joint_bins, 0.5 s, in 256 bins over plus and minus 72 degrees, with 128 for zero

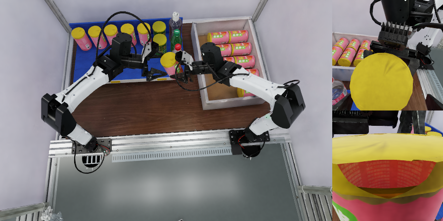R joints 42 87 65 -4 -33 -15, 273 -30 249, 20 91 -37, 98 -21 0, 68. L joints -40 94 81 -13 49 14, 267 14 305, -3 -96 -29, -99 -1 11, 92. Camera -181 21 1031, 32 -1 -95, -6 -100 -1

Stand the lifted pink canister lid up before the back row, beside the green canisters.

128 128 128 128 128 128 166 124 133 132 129 125 127 219
